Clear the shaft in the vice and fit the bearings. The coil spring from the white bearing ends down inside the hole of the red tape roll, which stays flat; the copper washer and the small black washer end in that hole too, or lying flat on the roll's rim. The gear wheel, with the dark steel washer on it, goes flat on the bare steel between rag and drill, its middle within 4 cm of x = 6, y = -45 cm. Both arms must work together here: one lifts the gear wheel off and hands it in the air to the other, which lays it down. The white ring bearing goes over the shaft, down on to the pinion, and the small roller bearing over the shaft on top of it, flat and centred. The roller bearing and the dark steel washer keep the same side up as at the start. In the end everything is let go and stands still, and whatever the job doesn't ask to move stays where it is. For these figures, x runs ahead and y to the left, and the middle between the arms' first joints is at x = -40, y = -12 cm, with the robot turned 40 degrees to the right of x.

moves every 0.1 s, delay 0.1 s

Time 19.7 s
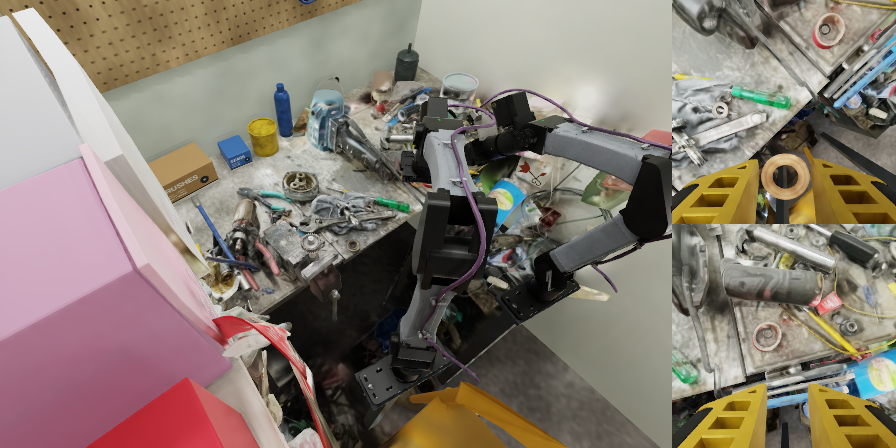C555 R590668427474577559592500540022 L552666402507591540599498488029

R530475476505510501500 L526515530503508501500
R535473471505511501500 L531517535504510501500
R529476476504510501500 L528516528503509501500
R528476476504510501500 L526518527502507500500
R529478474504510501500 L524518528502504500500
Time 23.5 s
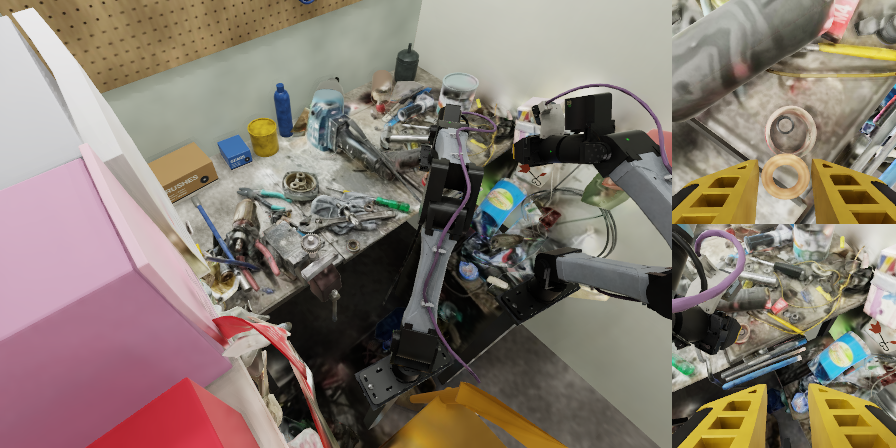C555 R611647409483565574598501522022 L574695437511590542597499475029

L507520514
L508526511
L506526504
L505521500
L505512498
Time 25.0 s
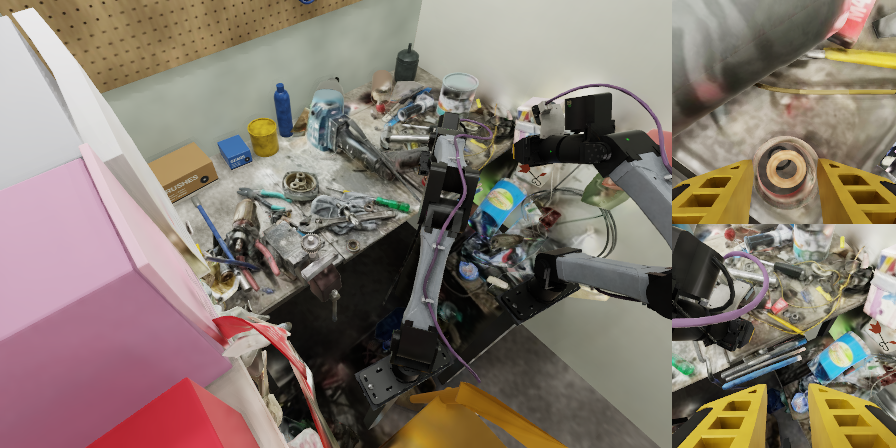C555 R611647409483565574598501522022 L576704442511590542597499475036

L498460500502500499500
L497444500505500499500
L488443493504495499500
L479436488505491499500
L468432484504486500500
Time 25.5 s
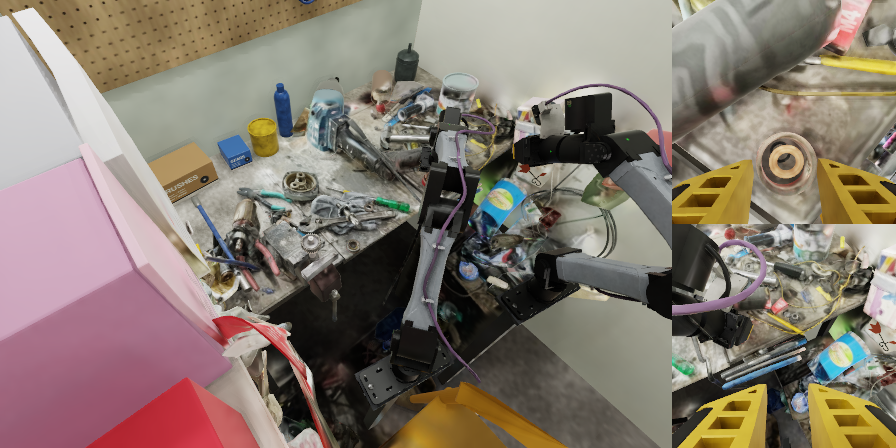C555 R611647409483565574598501522022 L576701442511590541597499476036

L459437480501483501500
L460452483499484501500
L453469479496482502495
L449478476494481503495
L455479476494484503494
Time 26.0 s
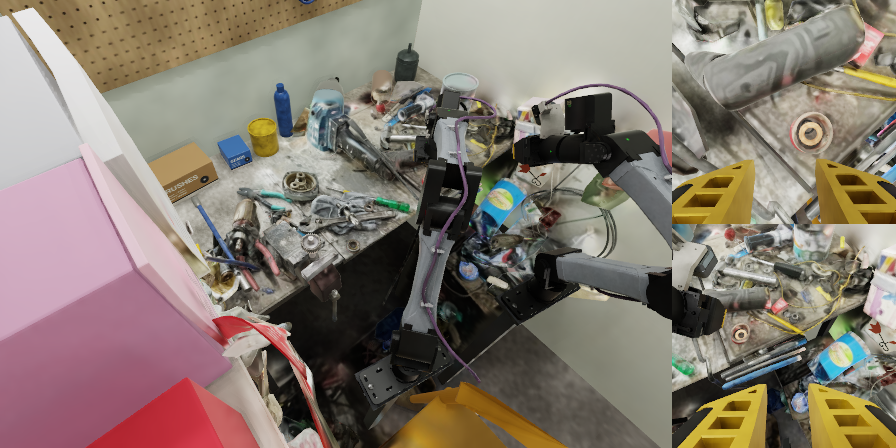C555 R611647409483565574598501522022 L566686438503590543600500493033

L454475477497483503494
L451473477499482503494
L455474478500484502495
L453473480501483502500
L451475480501482503500
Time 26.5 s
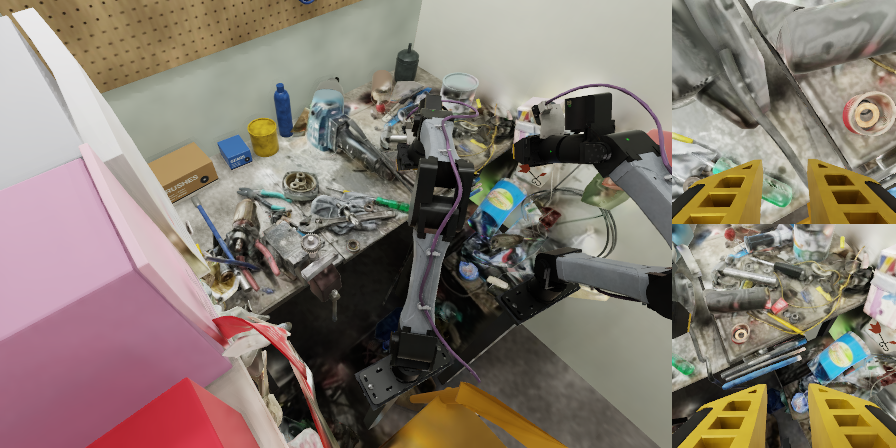C555 R611647409483565574598501522022 L551686431492593537599503512023

L456476482502484503500
L454477482502483503500
L452476481502482503500
L457476483503484503500
L454475482503483503500
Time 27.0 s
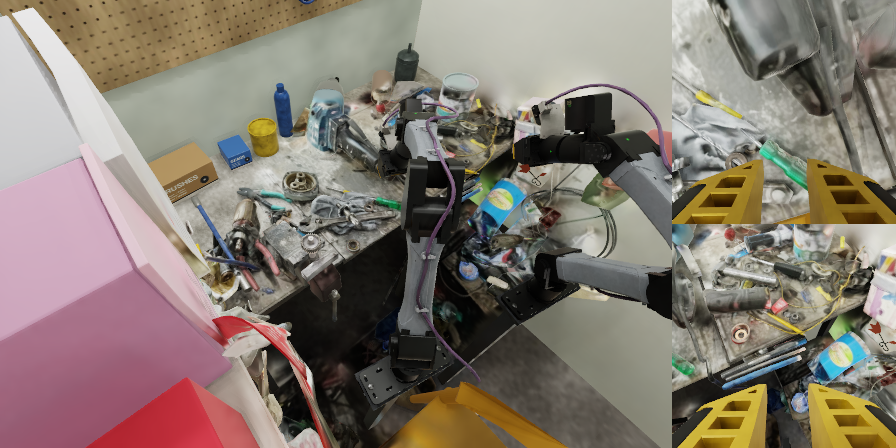C555 R611647409483565574598501522022 L538687426484593532596506529023

L453476481502483503500
L457476483502484503500
L455477481502483503500
L454478477501483503500
L459478477500484503500
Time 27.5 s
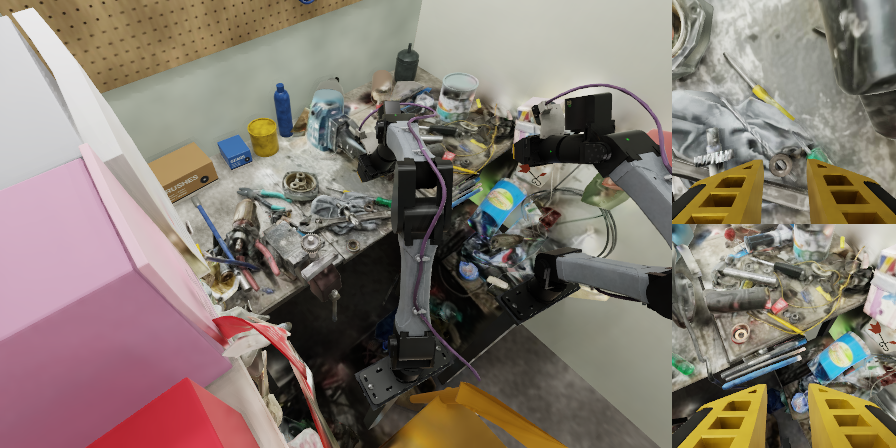C555 R611647409483565574598501522022 L521686421476593528587509548023

L456478476500483504500
L454478474500483504500
L459478475499484504500
L456479473499483504500
L455479472499483504500
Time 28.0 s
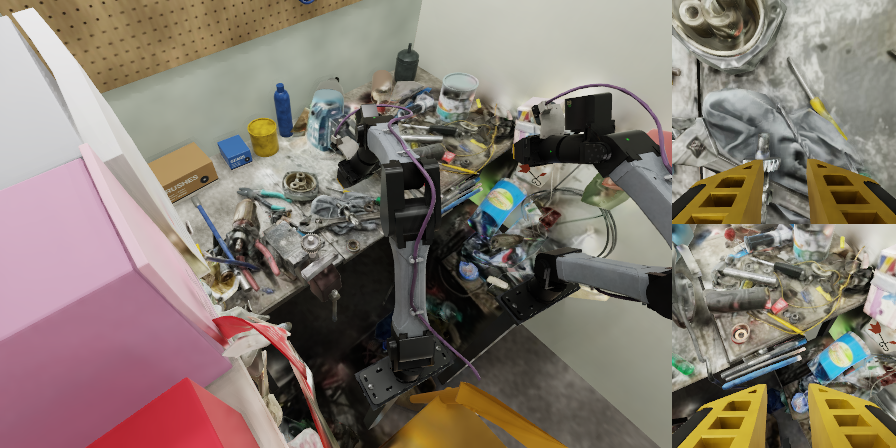C555 R611647409483565574598501522022 L506687417469592521576511564023

L460479475499485503500
L457479474498484503500
L455480474498483504500
L460480477498484504500
L458485477498483504500
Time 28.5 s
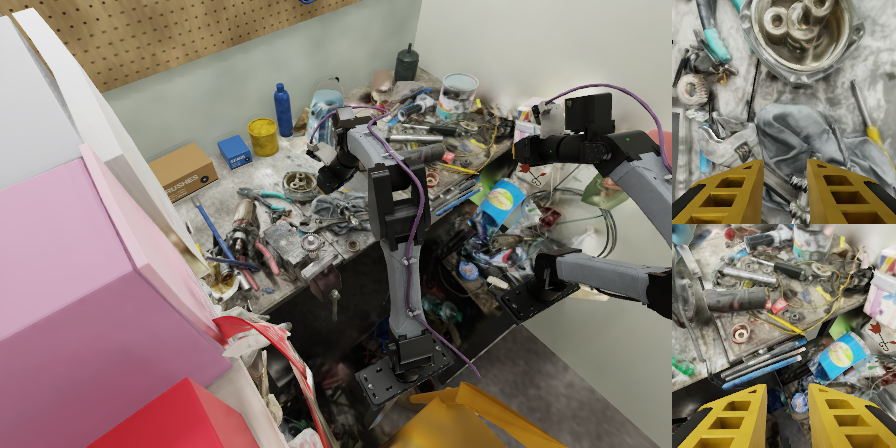C555 R611647409483565574598501522022 L491685410463592514562513577023

L457492476497481504500
L465497478496484503500
L465507477495485502500
L468512477494487502500
L475508481495490502500
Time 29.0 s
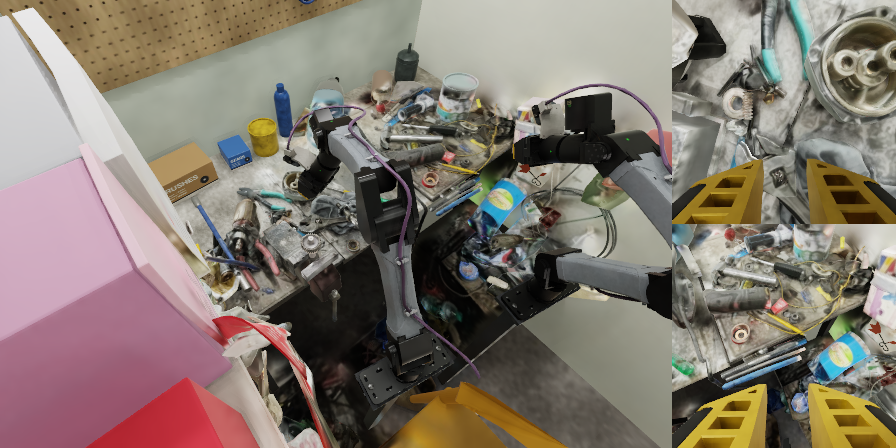C555 R611647409483565574598501522022 L478685406459591508546514588023

L477511482496493502500
L481512484496496501500
L483516484496497501500
L483515485497498501500
L486512488497499501500
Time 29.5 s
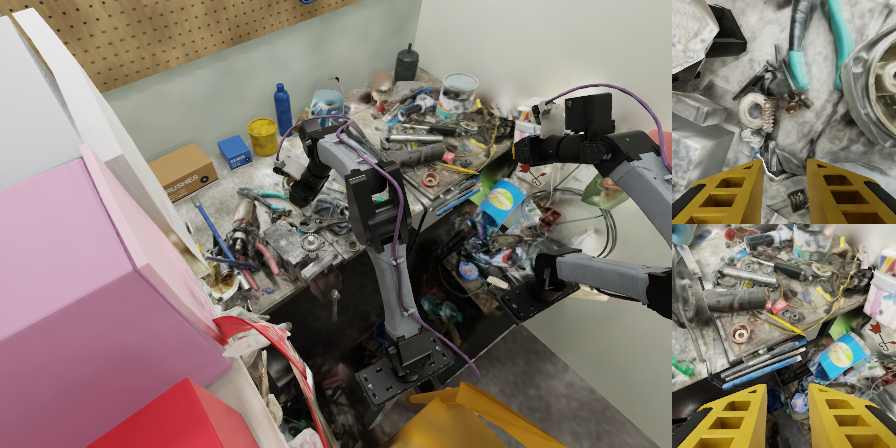C555 R611647409483565574598501522022 L473691401458591503540516590023

L488509490
L489507492
L490509491497501501500
L490510490497501501500
L490509490497500501500
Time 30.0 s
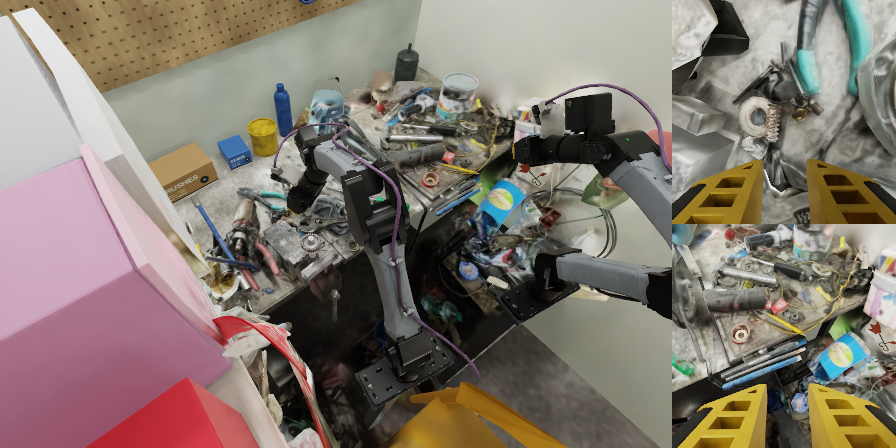C555 R611647409483565574598501522022 L471695400458591502539516591023

L490508491
L491504492
L492503492497500501500
L493503491496500500500
L493503490496500500500
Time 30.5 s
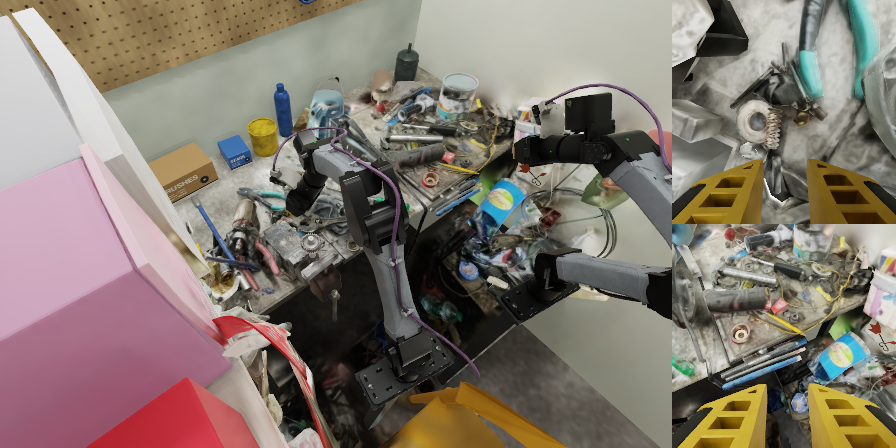C555 R611647409483565574598501522022 L470696400457590503539515591023

L494503490496500500500
L494503490496500500500
L495503491496500500500
L497502493497501500500
L499502495497501500500
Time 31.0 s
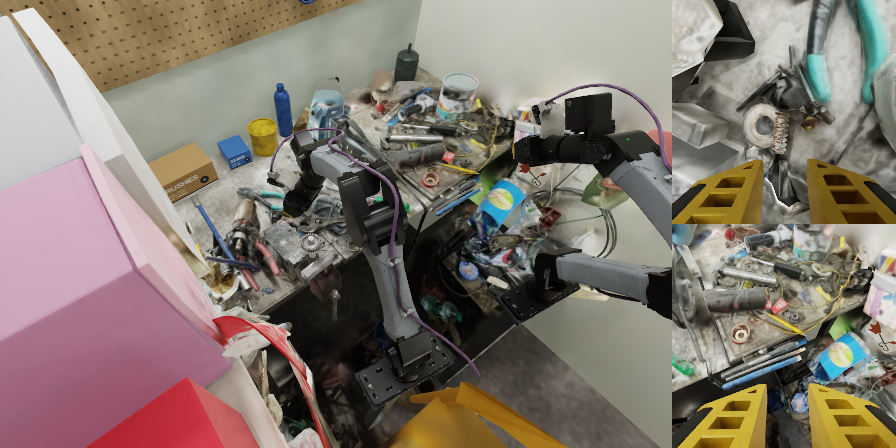C555 R611647409483565574598501522022 L468697399457590502539516591023

L501502496
L501500498
L501500498
hold
hold
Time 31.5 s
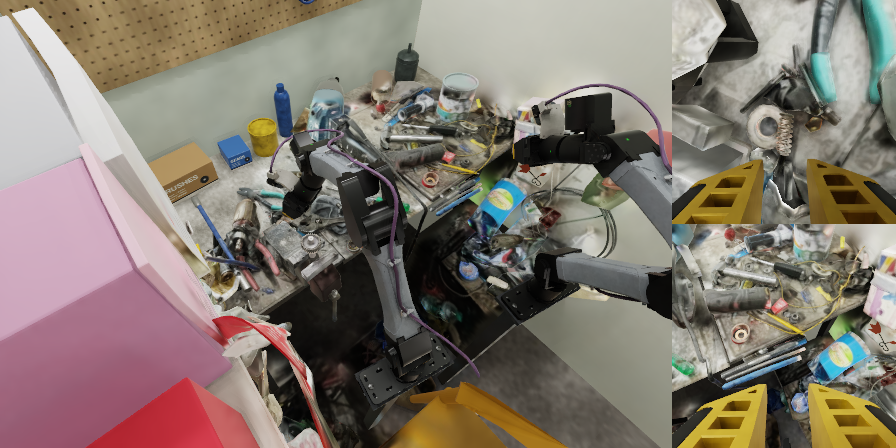C555 R611647409483565574598501522022 L468697398457590501540517590023

L497505501
L494511503
L494510503
L492509503
L491505505
L492502507503500501500
L492503508504500501500
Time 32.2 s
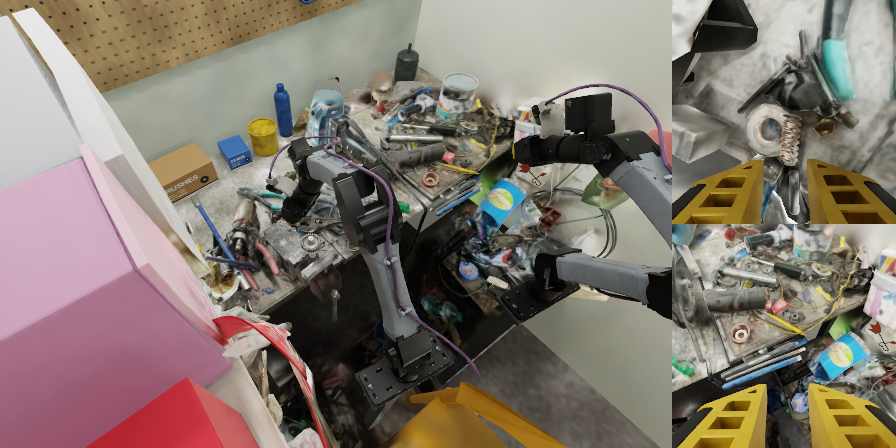C555 R611647409483565574598501522022 L467702396459591498540521589023

L493504508504500502500
L493502508505500502500
L493504507505500502500
L493506505504500501500
L493505505503500501500
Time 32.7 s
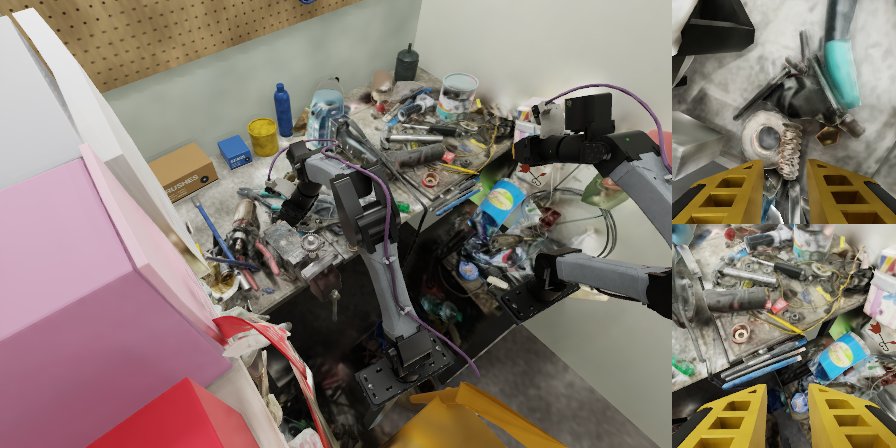C555 R611647409483565574598501522022 L466704396458591498540521589023

L494503506504500501500
L496502505503500501500
L496500505503499501500
L496499505503499501500
L496499505503499501495
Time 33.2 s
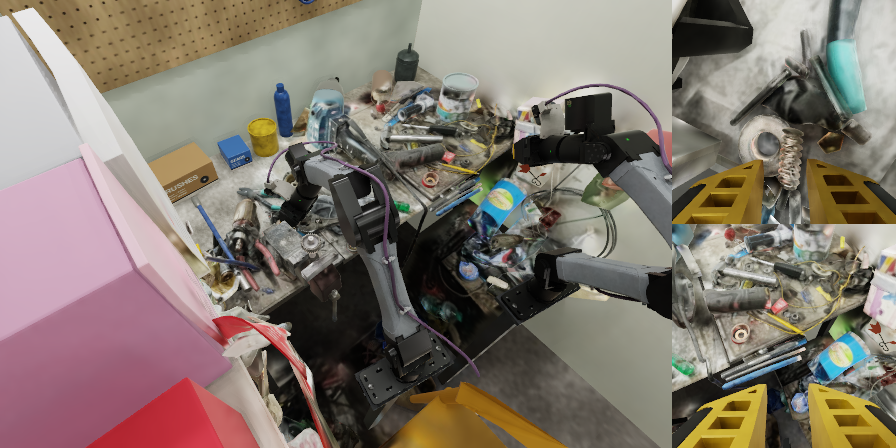C555 R611647409483565574598501522022 L465706397458591498540520589023

L496499505503499501495
L497499505503500501495
L498499505503500500495
L499499504502500500495
L500500503502500500495
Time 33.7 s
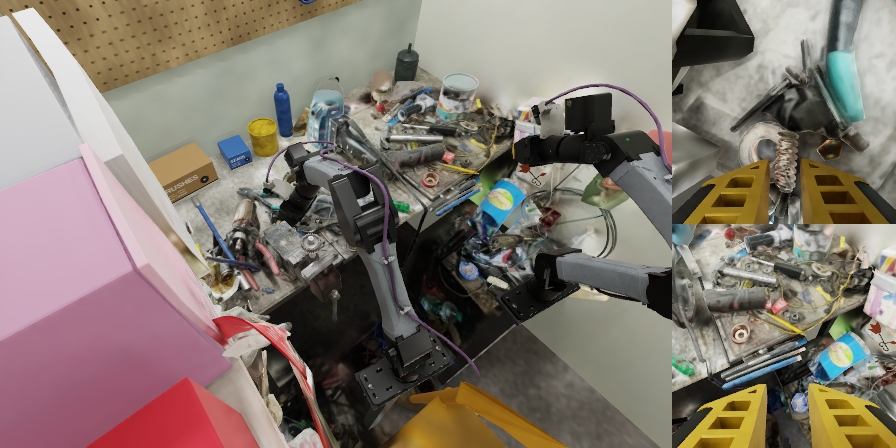C555 R611647409483565574598501522022 L464706397457590499539520590014

L501500502501500499495
L501500502501500499495
L501500502501500499495
L501500502501500499508
hold
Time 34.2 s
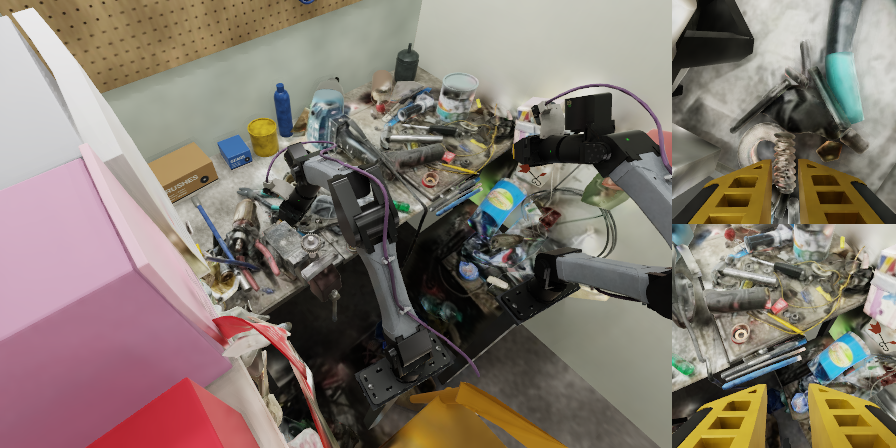C555 R611647409483565574598501522022 L464706397457590499539519590012

hold
hold
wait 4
L503492503
L505485505
L507473506
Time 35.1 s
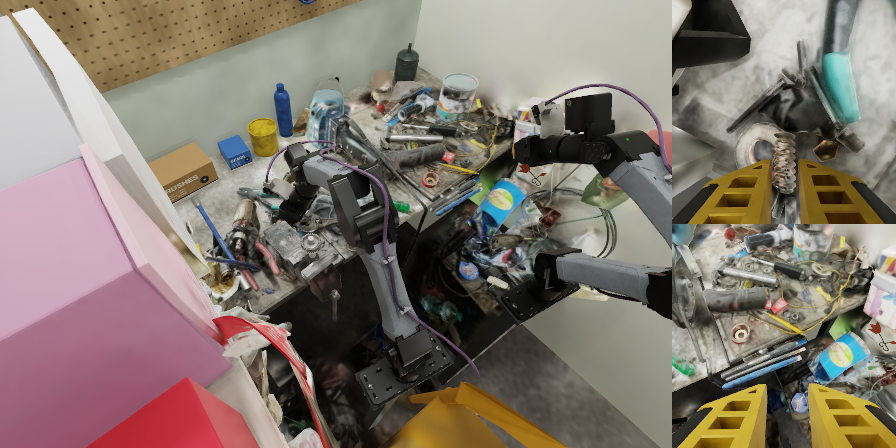C555 R611648409483565574598501522022 L464705398458591501540518590012

L509463506
L515453508
L523448509496500501500
L531457516496506501500
L535472518495512500500
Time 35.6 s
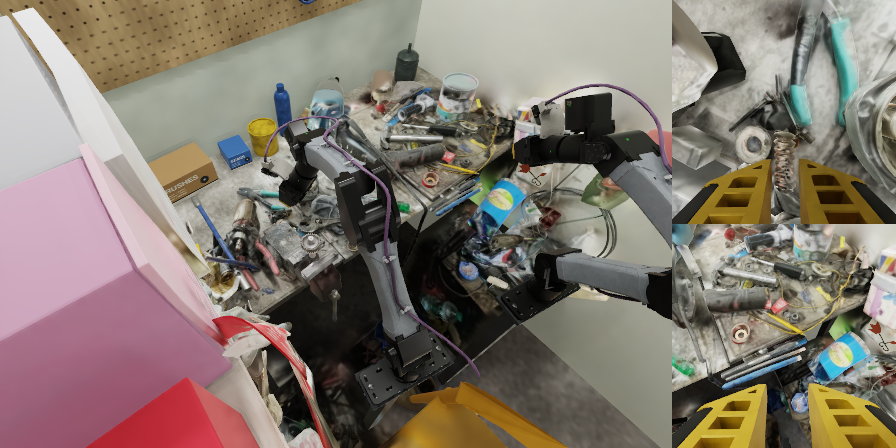C555 R611648409483565574598501522022 L466690406457590507540512591012

L531488512493513499500
L530496515494515500500
L529495521497517501500
L530492526500518502500
L533488531502520503500
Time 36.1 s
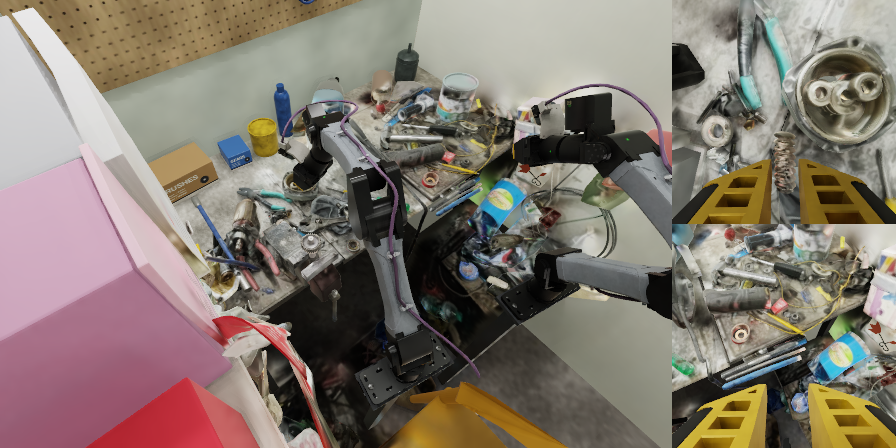C555 R611648409483565574598501522022 L475686414460591512551511585012

L534487534505521503500
L531487533506519504500
L533487531505520503500
L537487528504521503500
L535488524503519503500
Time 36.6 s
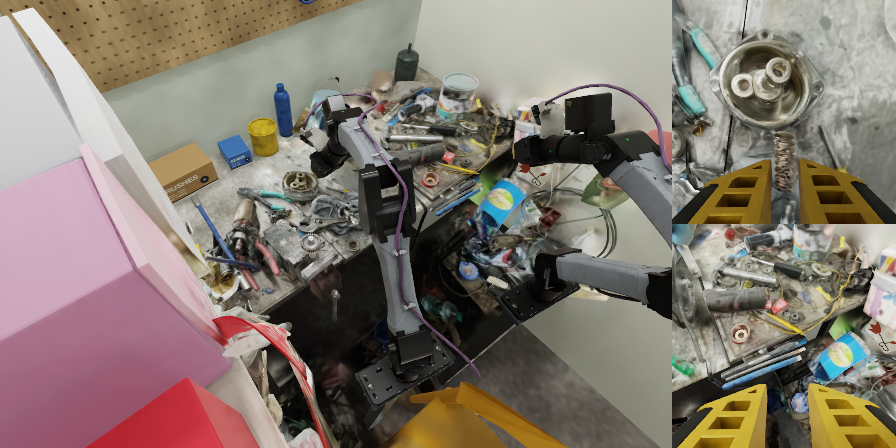C555 R611648409483565574598501522022 L488685425465590525569507572012

L539487521502520502500
L543487517502521502500
L540487514502519502500
L543487508503519502500
L546487503504520502500
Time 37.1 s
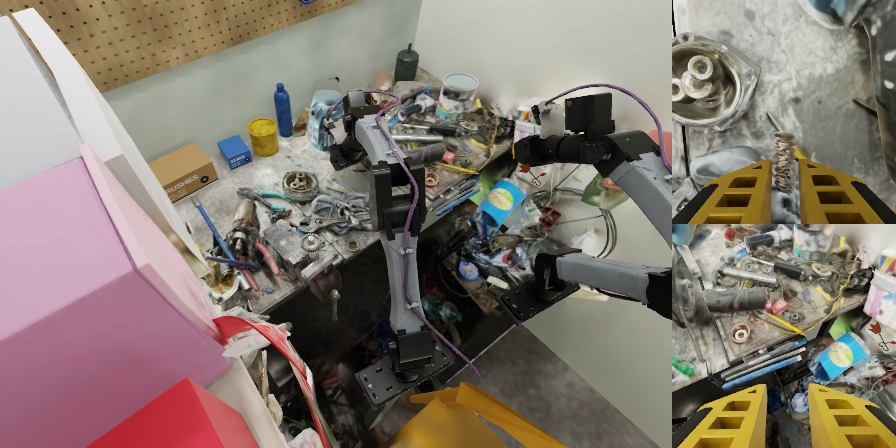C555 R611648409483565574598501522022 L504685432474591533585505553012

L547484498505520502500
L549471500509520502500
L549459505513520502500
L547456506514519502500
L548461504513520502500
